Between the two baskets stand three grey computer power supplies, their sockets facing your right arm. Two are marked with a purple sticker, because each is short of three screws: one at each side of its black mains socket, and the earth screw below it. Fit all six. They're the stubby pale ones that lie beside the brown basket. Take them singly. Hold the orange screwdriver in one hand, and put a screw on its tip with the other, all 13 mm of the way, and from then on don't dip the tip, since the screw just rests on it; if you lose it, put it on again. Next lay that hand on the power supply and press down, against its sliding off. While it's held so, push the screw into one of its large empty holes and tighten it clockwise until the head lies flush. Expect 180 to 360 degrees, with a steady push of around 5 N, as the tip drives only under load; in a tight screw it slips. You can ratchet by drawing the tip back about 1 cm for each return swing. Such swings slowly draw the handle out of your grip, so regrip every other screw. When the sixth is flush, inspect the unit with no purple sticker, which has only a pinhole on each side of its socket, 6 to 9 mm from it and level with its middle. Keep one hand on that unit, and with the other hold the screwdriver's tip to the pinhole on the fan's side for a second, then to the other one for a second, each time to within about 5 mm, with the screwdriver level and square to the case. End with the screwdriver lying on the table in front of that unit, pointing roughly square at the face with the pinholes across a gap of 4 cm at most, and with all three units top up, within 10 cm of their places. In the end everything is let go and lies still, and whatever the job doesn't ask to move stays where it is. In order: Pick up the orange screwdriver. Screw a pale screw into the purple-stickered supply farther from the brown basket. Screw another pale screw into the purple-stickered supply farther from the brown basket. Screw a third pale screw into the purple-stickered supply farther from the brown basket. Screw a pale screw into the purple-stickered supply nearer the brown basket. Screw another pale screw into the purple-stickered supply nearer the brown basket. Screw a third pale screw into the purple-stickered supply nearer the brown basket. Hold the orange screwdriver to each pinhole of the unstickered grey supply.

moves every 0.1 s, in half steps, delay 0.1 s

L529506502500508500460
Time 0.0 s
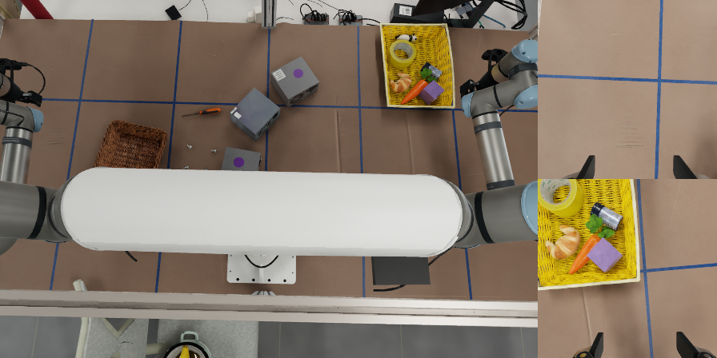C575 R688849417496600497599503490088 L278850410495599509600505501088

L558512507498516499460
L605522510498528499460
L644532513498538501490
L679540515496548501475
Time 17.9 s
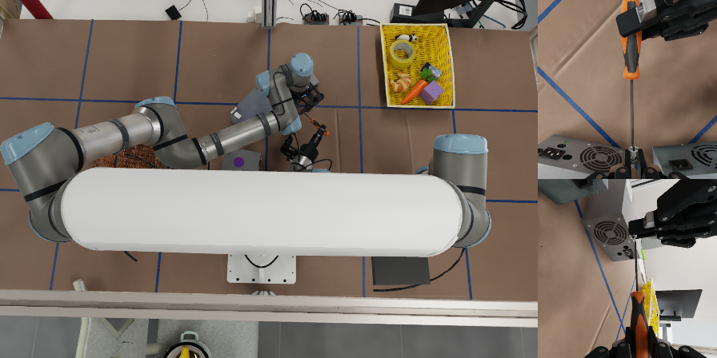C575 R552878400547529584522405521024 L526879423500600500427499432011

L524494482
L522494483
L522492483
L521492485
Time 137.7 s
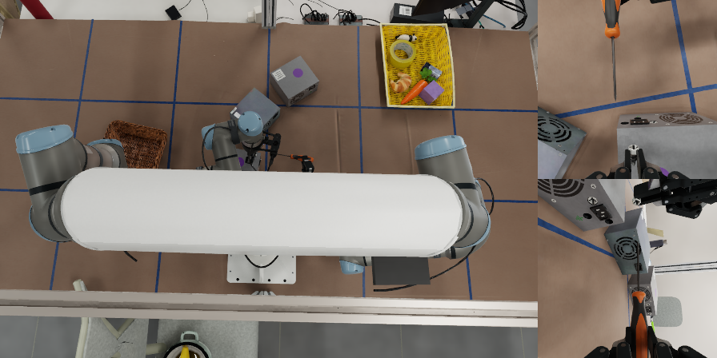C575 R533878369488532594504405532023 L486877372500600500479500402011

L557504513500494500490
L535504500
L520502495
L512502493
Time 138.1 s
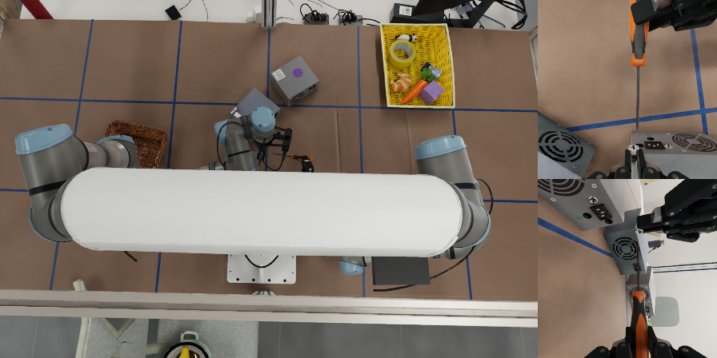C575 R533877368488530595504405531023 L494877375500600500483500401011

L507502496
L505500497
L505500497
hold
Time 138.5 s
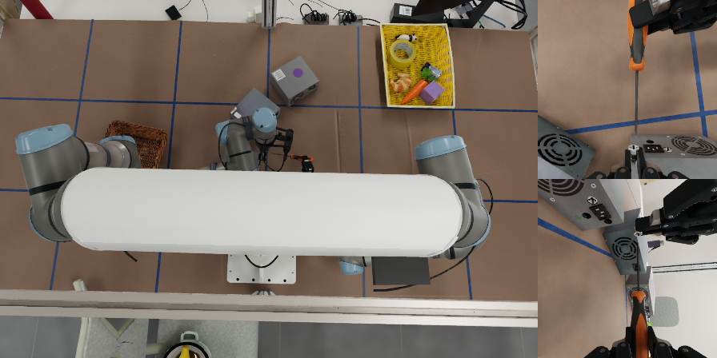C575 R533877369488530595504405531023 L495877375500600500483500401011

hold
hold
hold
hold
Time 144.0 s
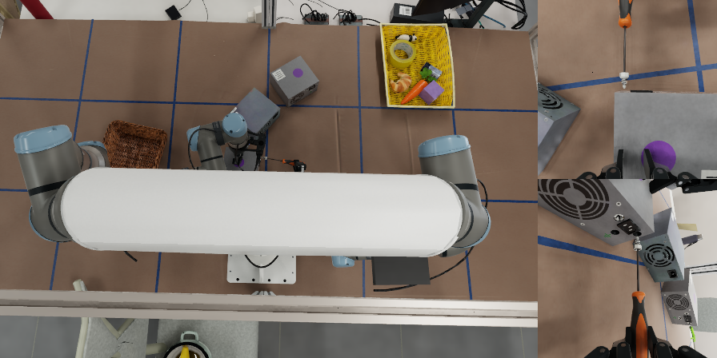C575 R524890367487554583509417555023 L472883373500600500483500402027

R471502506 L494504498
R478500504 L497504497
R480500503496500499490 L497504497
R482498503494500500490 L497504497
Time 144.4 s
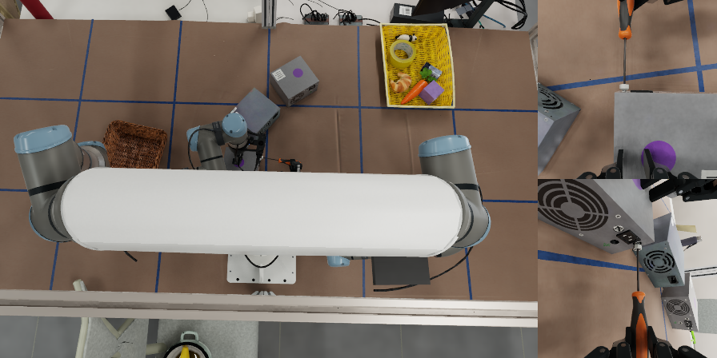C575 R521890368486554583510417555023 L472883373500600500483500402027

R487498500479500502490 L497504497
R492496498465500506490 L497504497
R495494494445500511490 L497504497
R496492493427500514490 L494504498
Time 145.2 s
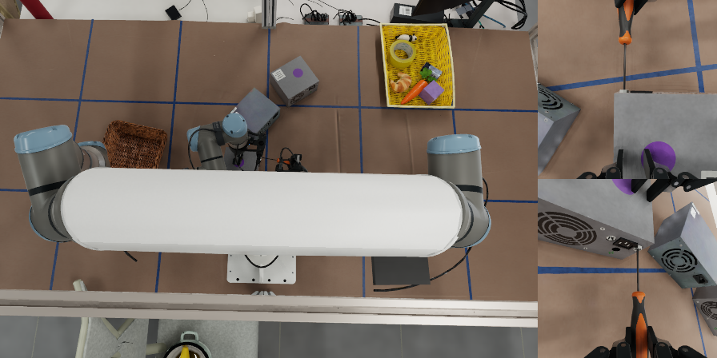C575 R520890368481582554514448584023 L472883373500600500483500402027

R495492496423500515490 L494504498
R494492498423500515490 L494504498
R494492498425500515490 L494504498
R494492500425500515490 L494504498
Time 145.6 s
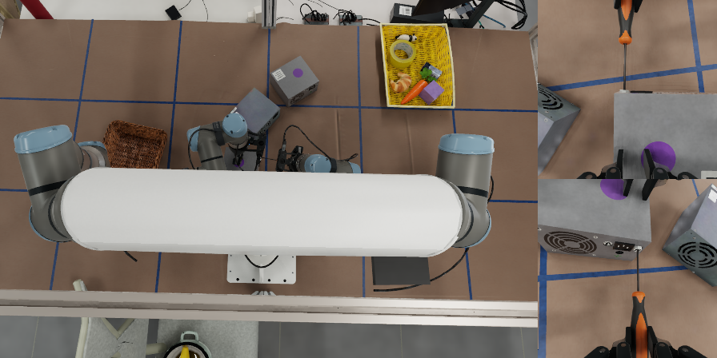C575 R520890367476594525516479596023 L472883373500600500483500402027

R496492501425500515490 L494504498
R496492501425500515490 L494504498
R496492501425500515490 L494504498
R496494501425500515490 L494504498
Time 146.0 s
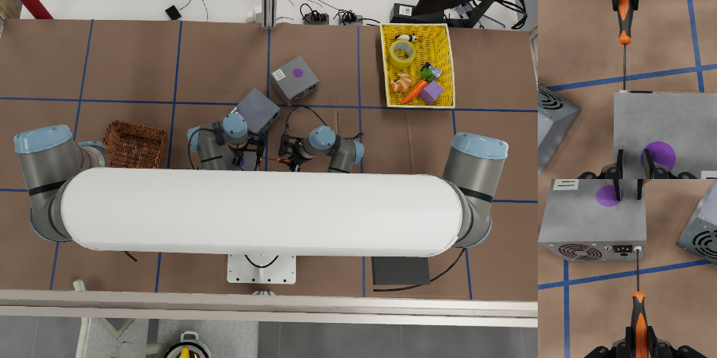C575 R520889367471596498517507598023 L472883373500600500483500402027

R496494501425500515490 L494504498
R498494501425500515490 L494504498
R498494501425500515490 L494504498
R498494501425500515490 L494504498
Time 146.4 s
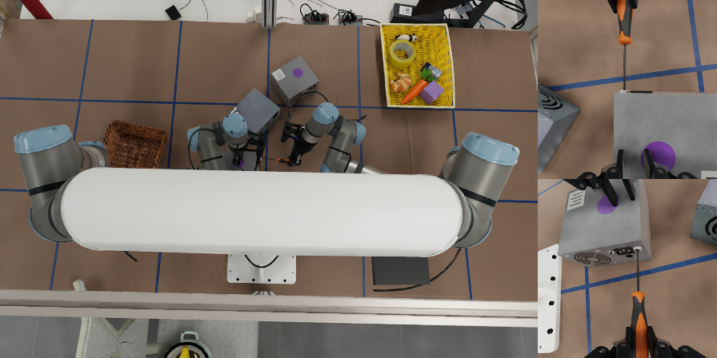C575 R519889367465587465516542590023 L472883373500600500483500402027

R498496501429498515490 L494504498
R496498501434498512490 L494504498
R496500499456498508490 L494504498
R496502499478498504490 L494504498
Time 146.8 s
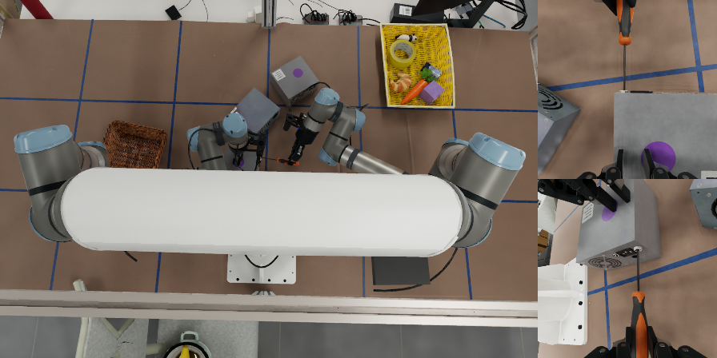C575 R519889367461574444513564576023 L472883373500600500483500402027

R509502498496500501490 L494504498
R520504497506500500490 L494504498
R521502500526500495490 L494504498
R518500501544500492490 L494504498
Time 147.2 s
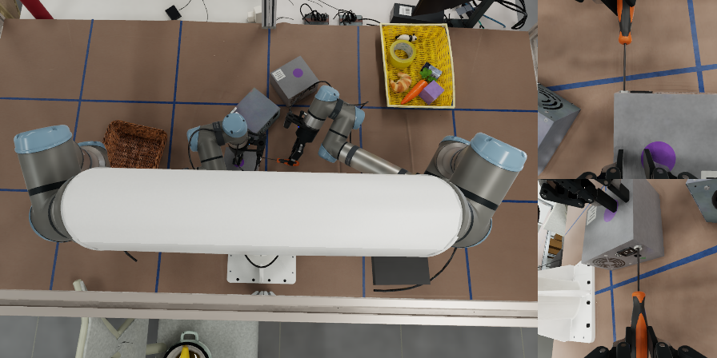C575 R520890367461571441512568573023 L472883373500600500483500402027

R514496502568500489490 L494504498
R509490505588500484490 L494504498
R505490504596500485490 L494504498
R503488505599502483490 L494504498
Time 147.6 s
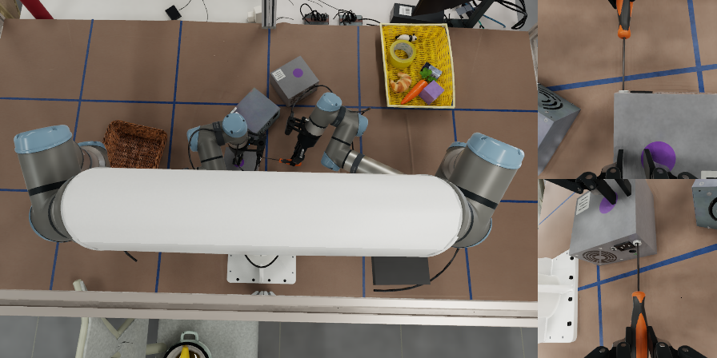C575 R522890367464584460515548587023 L472883373500600500483500402027

R501488504596502485490 L494504498
R499490502594502484490 L494504498
R499490502594500484490 L494504498
R500492500594500484490 L494504498
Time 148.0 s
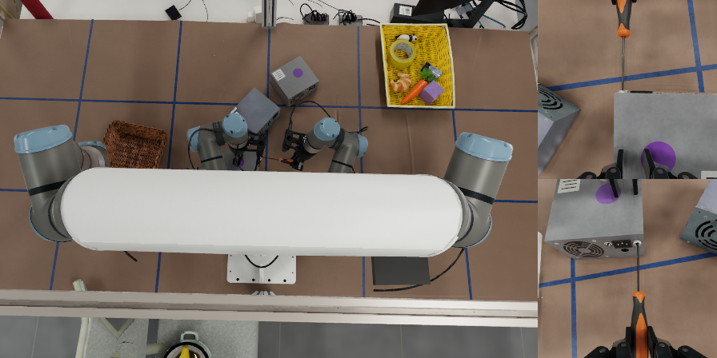C575 R522890367471596497517508598023 L472883373500600500483500402027

R498492499594500484490 L494504498
R499492498594500484490 L494504498
R499492496594500484490 L494504498
R500492494594500484490 L494504498
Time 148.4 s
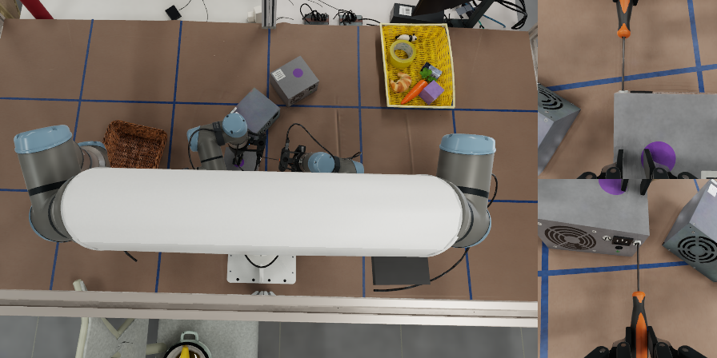C575 R522890368478591535516468594023 L472883373500600500483500402027

R498492493594500484490 L494504498
R498494491592500483490 L494504498
R495496494586500486490 L494504498
R495500496581500486490 L494504498
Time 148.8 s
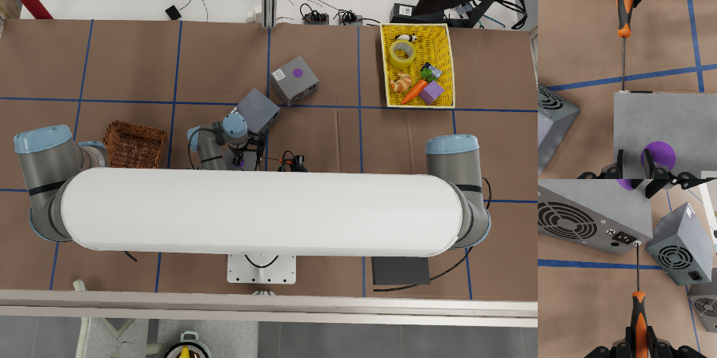C575 R522889368484569570512431571023 L472883373500600500483500402027

R485500500557500490490 L494504498
R478500504535500494490 L494504498
R478500504511500497490 L494504498
R482500503494500500490 L494504498
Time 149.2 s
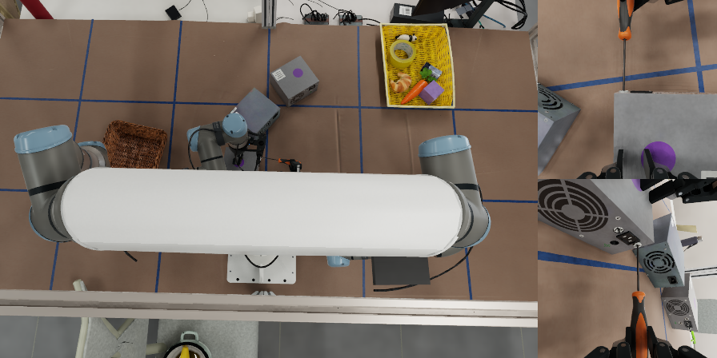C575 R521889368486553584509417554023 L472883373500600500483500402027

R487498500476500505490 L494504498
R494498500460500507490 L494504498
R495496496442500512490 L494504498
R496492493427500514490 L494504498
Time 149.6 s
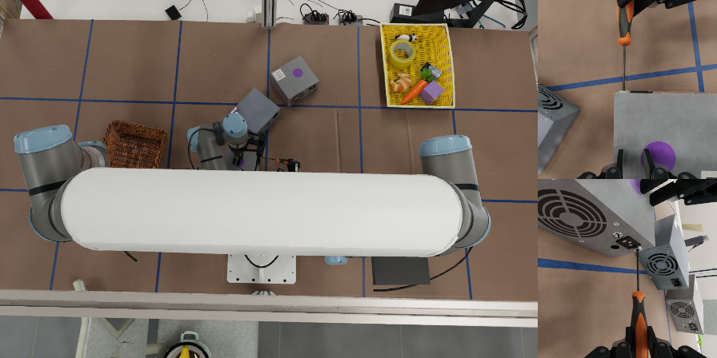C575 R520890368486559579510421561023 L472883373500600500483500402027

R494492492420500516490 L494504498
R493490494420500516490 L494504498
R493490496420500516490 L494504498
R495490496422500517490 L494504498
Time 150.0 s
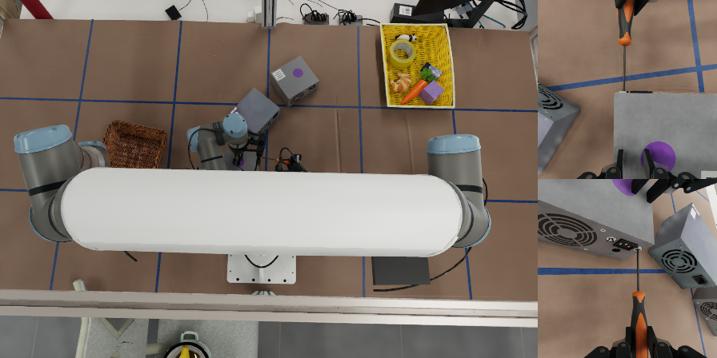C575 R519890368482580557514445582023 L472883373500600500483500402027

R494490498423498515490 L494504498
R494490498425498515490 L494504498
R494490500425498515490 L494504498
R494492500425500515490 L494504498
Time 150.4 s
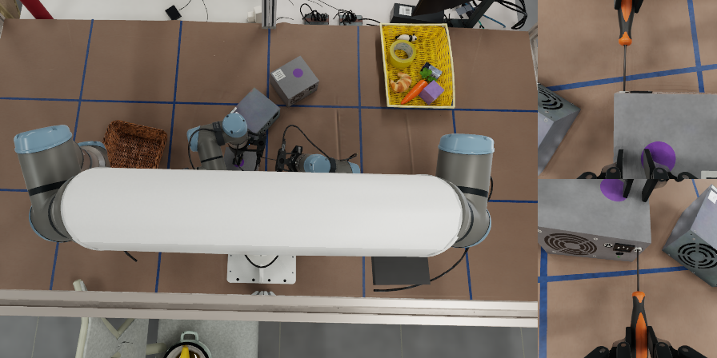C575 R519889367477593529516475595023 L472883373500600500483500402027

R495494503425500515490 L494504498
R495494503425500515490 L494504498
R495494503425500515490 L494504498
R495494503425500515490 L494504498
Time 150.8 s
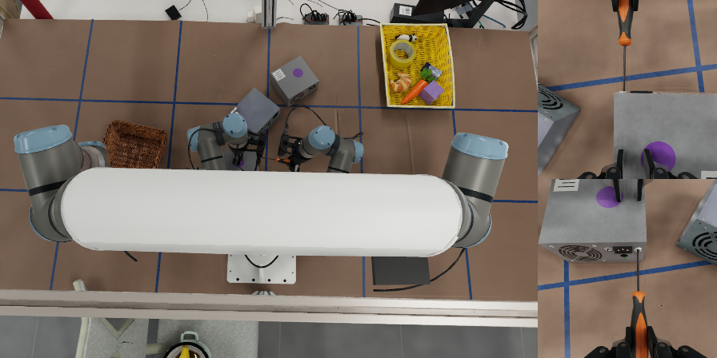C575 R519889367471595495517511598023 L472883373500600500483500402027

R495494503425500515490 L494504498
R495494503425500515490 L494504498
R497494503425500515490 L494504498
R497494503425500515490 L494504498
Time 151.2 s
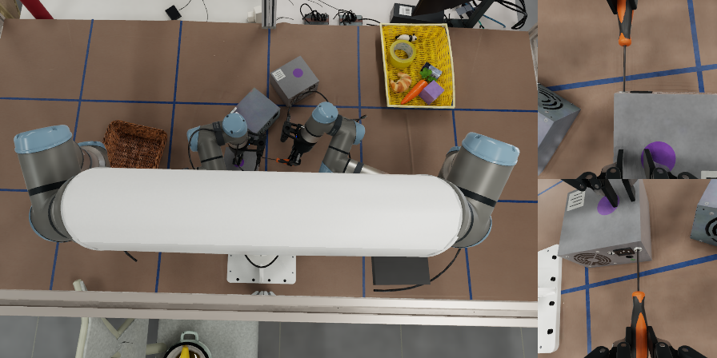C575 R519889367466589469516538591023 L472883373500600500483500402027

R498494501429500515490 L494504498
R496496501434500512490 L494504498
R496498501456500508490 L494504498
R496502499478500504490 L494504498
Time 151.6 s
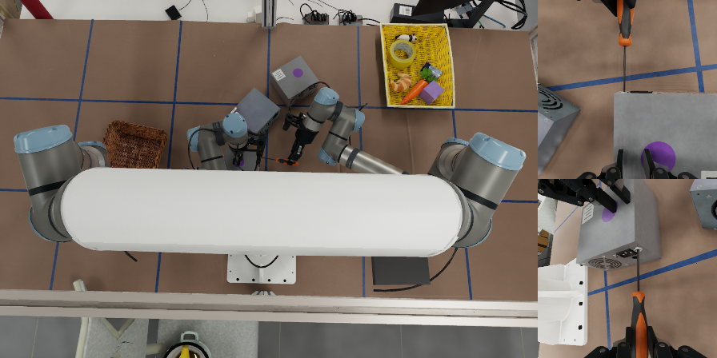C575 R519889367461573444513564576023 L472883373500600500483500402027

R496502499491500502490 L494504498
L494504498
L494504498
L494504498
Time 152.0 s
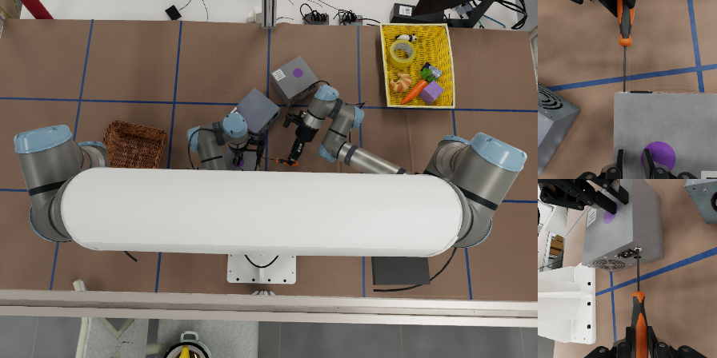C575 R519889367460569439512569571023 L472883373500600500483500402027

L494504498
L494504498
L494504498
L494504498
L494504498
L494504498
L494504498
L494504498
L494504498
R508500500504498501490 L494504498
R520500497508498500490 L492504498
R521498500526498497490 L495504496
R521498500542500493490 L497502495
R514494502564500490490 L497502495
R510490503581500486490 L497502495
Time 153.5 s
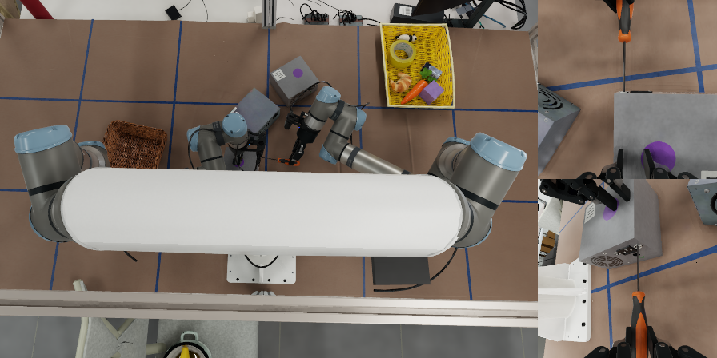C575 R521889367461575446512562577023 L472883373500600500483500402027

R508490502588500484490 L497504497
R506490502590502485490 L497504497
R506492502590502485490 L497504497
R504492501588502484490 L497504497
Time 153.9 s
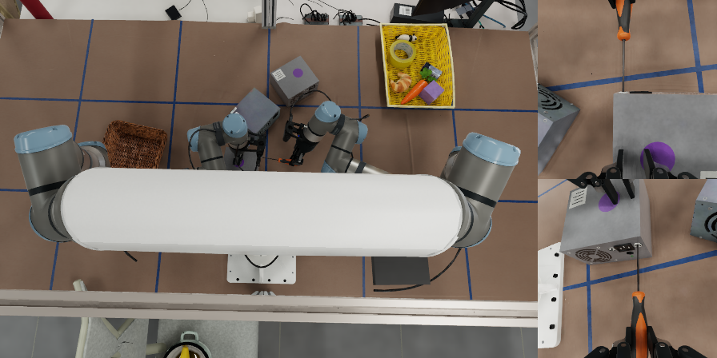C575 R521889367467591475515531594023 L472883373500600500483500402027

R502492501587500486490 L497504497
R502492501586500486490 L497502497
R502492499586500486490 L496502499
R501494498586500486490 L496504499
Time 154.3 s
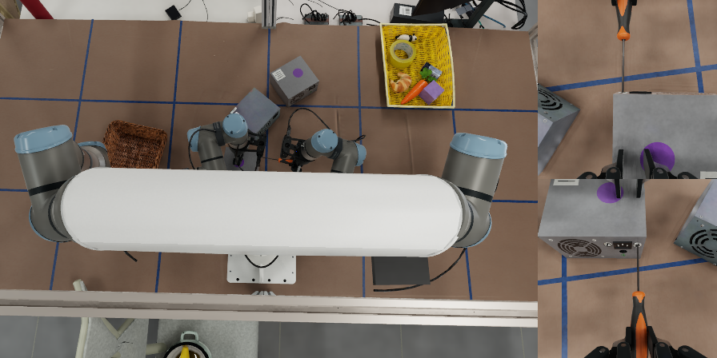C575 R521889367473595514516490598023 L472883372500600500483500402027

R501494496586500484490 L496504499
R502494494586500484490 L496504499
R502494494586500484490 L496504499
R502496494586500484490 L496504499
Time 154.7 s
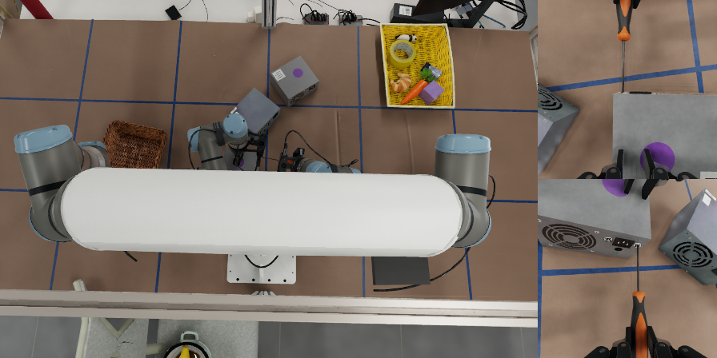C575 R521889367479588543515459590023 L472883372500600500483500402027

R499498496581500486490 L496502499
R497502497575500487490 L496502499
R489502501553500491490 L496502499
R480502505533500493490 L496504499
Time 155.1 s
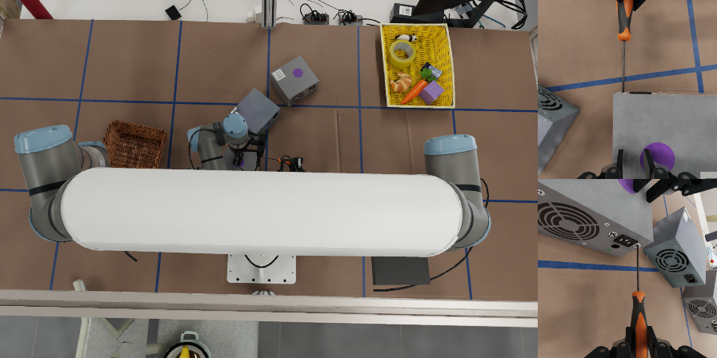C575 R521889367484569570512430571023 L472883372500600500483500402027

R482502503511500497490 L496504499
R486500504494500500490 L496504499
R491500502474500503490 L496504499
R496498499458500507490 L494502498
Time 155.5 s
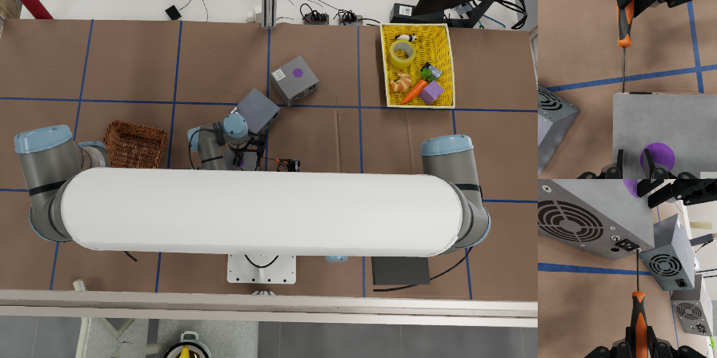C575 R519889368485564575511425566023 L472883372500600500483500402027

R495492496440500512490 L494502498
R495488494425500515490 L494502498
R500500500500500500490 L500500500
R500500500500500500490
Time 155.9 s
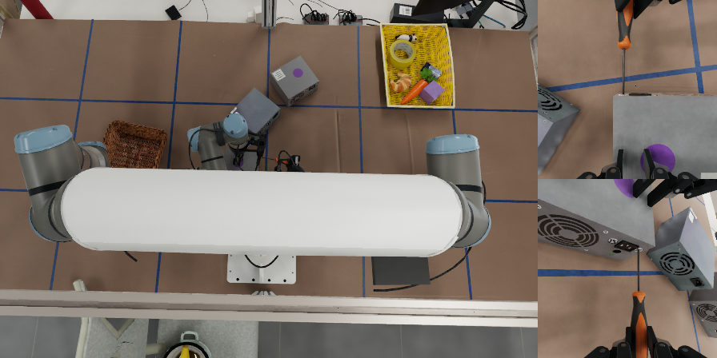C575 R518889368482578561513441579023 L472883372500600500483500402027

R500500500516500496490
R500502500518500497490
R500502500511500497490
hold
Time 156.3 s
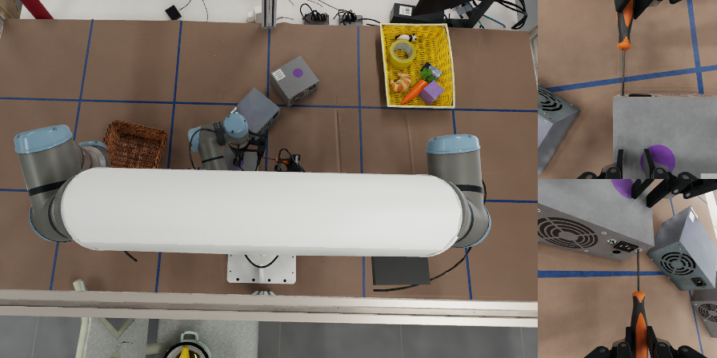C575 R518889368483576563513439578023 L472883372500600500483500401027

hold
hold
hold
hold
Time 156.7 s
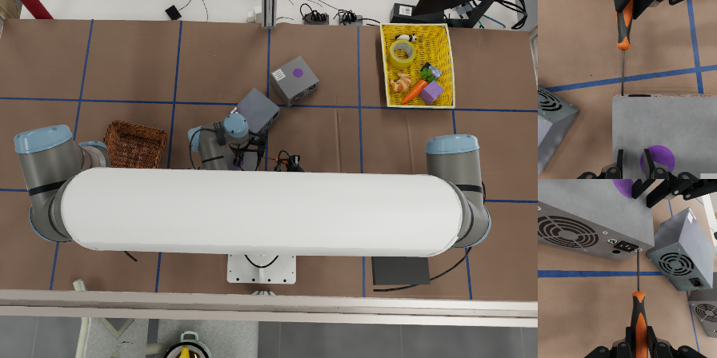C575 R518889368483575564513438577023 L472883372499600500483500402027

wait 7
R520500497 L500490500
R535500494 L500480500
R544498492 L500478500
R546498493 L500480500
R535496494 L502484501
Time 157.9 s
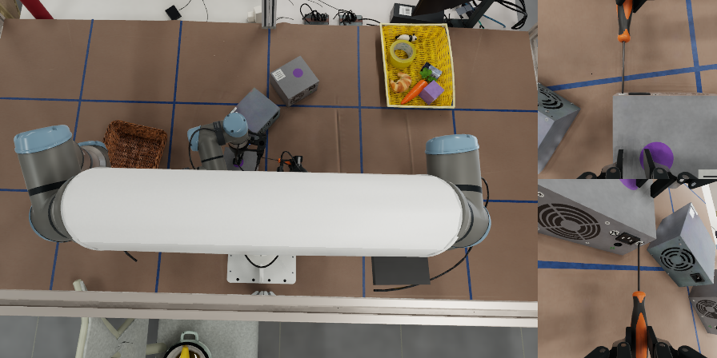C575 R522890367483576563512438577023 L472882372499600500483500401027

R526496495 L504490501
R515496498 L504492499
R509496498 L504494499
R504496499 L504496499
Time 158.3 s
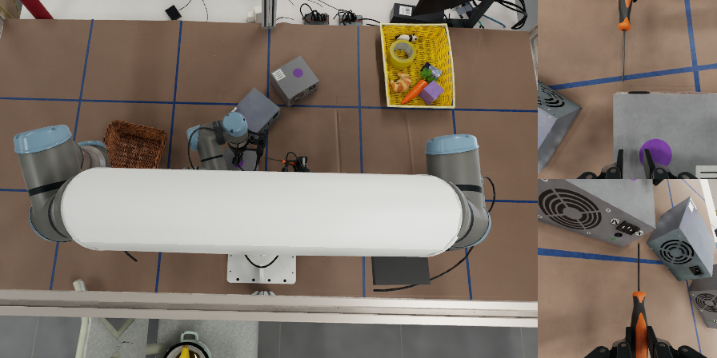C575 R525890366483576563512438577023 L471881372499600500483500401027

L504496499
L504498499
R498496501
R498496501
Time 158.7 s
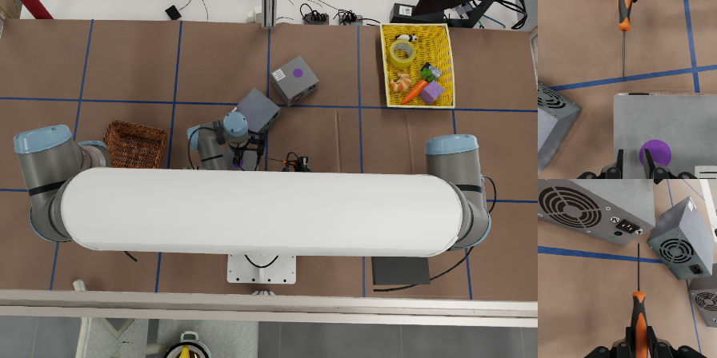C575 R526890366483575564512438577023 L472880372499600500483500401027

hold
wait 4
R511502499509498498490 L498508506501498498500
R521504500520498495490 L499512512
R519502499542496492490 L493518508
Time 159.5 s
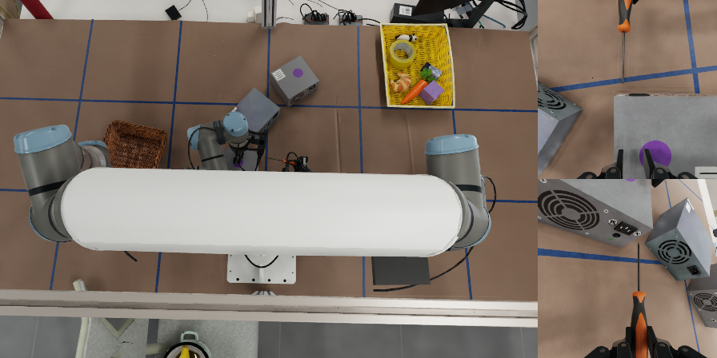C575 R526889367483574565513437576023 L472880373500600500483500401027

R515502500562494489490 L486520504
R504502501558494488490 L483520501
R497504503551496490490 L482518499
R491504502529498494490 L484514497
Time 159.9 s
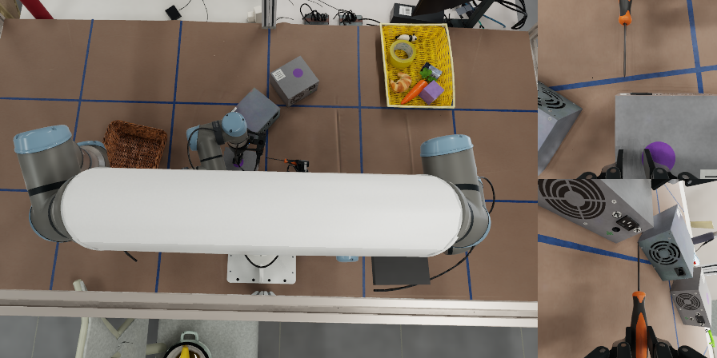C575 R527889367484558580508420560023 L471882373501600500483500401027

R489504503511498497490 L488512499
R491504503 L492508500
R495504503 L494506500
R498504501 L494506500
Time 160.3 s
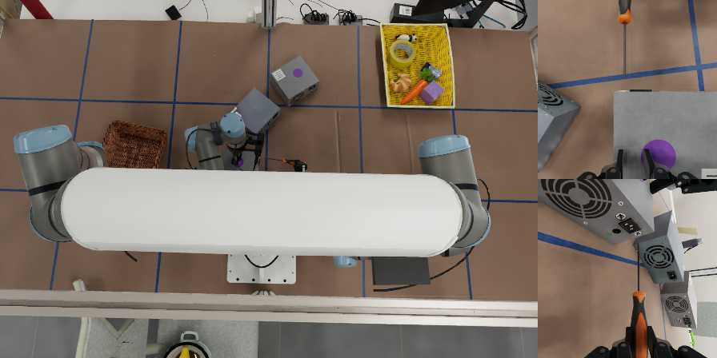C575 R526889367484554583507417555023 L471883373501600500483500401027

L494506500
L494506500
L494506500
L494506500
L494506500
L494506500
L494506500
L494506500
L494506500
L494506500
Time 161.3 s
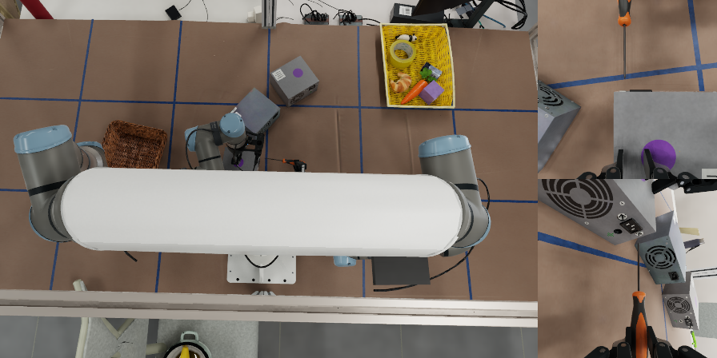C575 R526890367484555582507417556023 L471883373501600500483500401027

R484498504 L492506498
R469498507502502501490 L492506498
R464498508 L494506498
R463500506 L497504497
R465498506 L497504497
R465498506 L497504497
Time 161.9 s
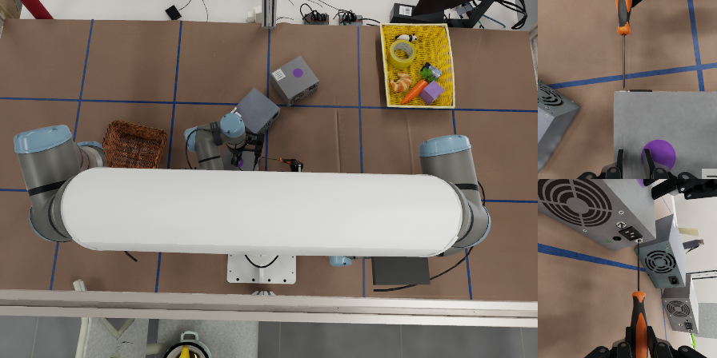C575 R522890368485554583507417556023 L471883373501600500483501401027

R472498504496500501490 L497504497
R479496502494500500490 L497504497
R487496500476500503490 L497504497
R492494498461500505490 L497504497
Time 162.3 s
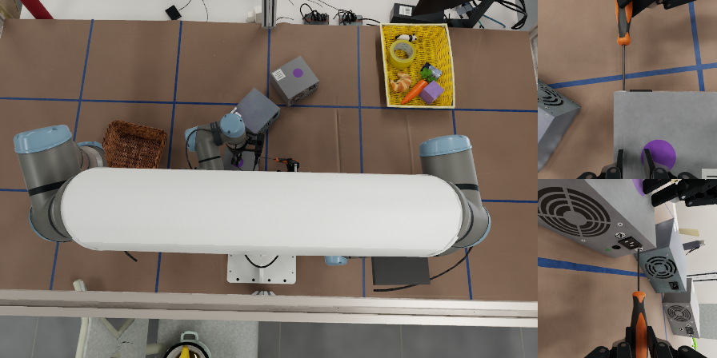C575 R519890369485555582507418556023 L471883373501600500483501401027

R495490494438500511490 L497504497
R495486490421500514490 L497504497
R495486490414500516490 L497504497
R494486492414500516490 L497504497
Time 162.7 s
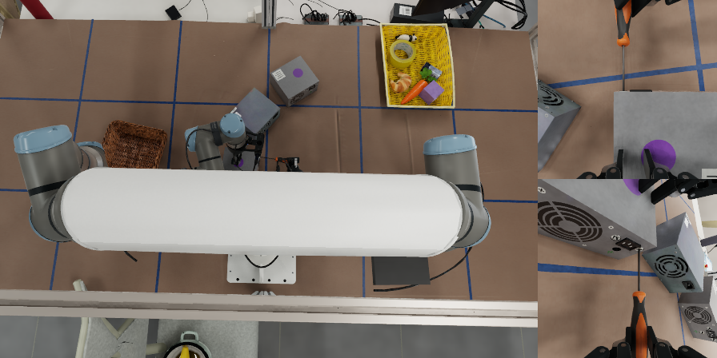C575 R518890369483571568509433573023 L471883373501600500483501401027

R493486494416500517490 L497504497
R492486498416500515490 L497504497
R494488500423500515490 L497504497
R494490500429500515490 L497504497
